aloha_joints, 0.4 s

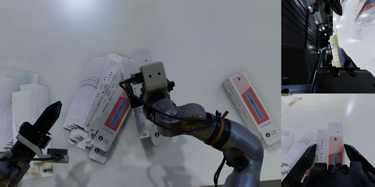R joints -60 -32 41 -15 109 37 -70, 346 2 106, 71 29 -64, 27 -95 -13, 74. L joints 3 40 40 -20 24 -51 -40, 268 191 176, 82 -57 -3, 7 15 -99, 27. Camera 102 13 916, 25 -1 -97, -3 -100 0
[0.045, 0.691, 0.696, -0.340, 0.425, -0.896, -0.699, 0.33, -1.050, -0.565, 0.708, -0.265, 1.899, 0.639, -1.219, 0.90]

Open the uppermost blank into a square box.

[-0.058, 0.592, 0.531, -0.519, 0.561, -0.691, -0.763, 0.32, -1.113, -0.660, 0.580, -0.231, 1.907, 0.973, -0.993, 0.82]
